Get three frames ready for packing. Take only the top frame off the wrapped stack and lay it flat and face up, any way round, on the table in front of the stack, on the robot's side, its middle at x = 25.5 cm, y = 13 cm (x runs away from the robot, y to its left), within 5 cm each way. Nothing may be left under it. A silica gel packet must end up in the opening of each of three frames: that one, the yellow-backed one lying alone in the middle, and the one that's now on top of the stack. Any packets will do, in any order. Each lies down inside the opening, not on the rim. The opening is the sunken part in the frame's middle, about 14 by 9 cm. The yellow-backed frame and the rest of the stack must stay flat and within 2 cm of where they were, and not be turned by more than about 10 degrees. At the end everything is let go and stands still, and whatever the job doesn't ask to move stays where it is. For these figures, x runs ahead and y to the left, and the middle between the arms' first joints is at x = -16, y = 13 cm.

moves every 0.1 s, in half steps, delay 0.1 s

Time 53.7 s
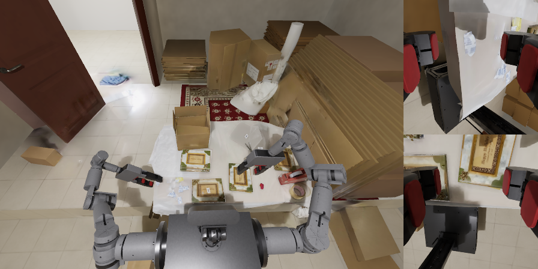C551 R582756376484598513599515504106e645694342 L414818386571570501570429496106e357732322

L504516499
L500506500500500500460
L500502500500500500460
L500500500500500500460
L500500500500500500460
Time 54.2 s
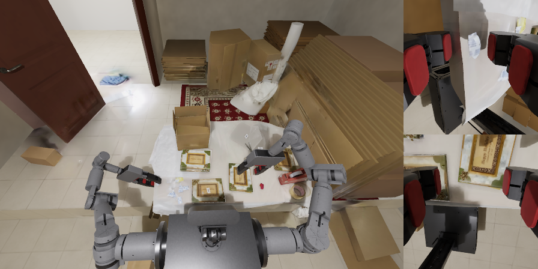C551 R582756376484598513599515504106e645694342 L414822386571570501570429496050e358733322

L499500501500500500473
L500500500500500500480
hold
hold
hold
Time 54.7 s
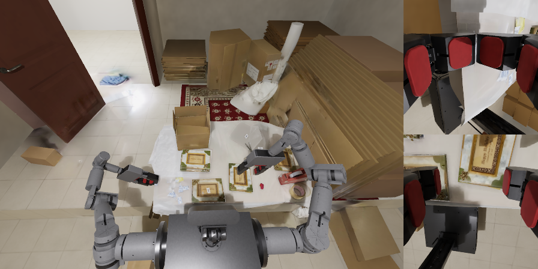C551 R582756376484598513599515504106e645694342 L415821387571570501570429496001e358733322

hold
hold
L494476500
L490450502
L497422500
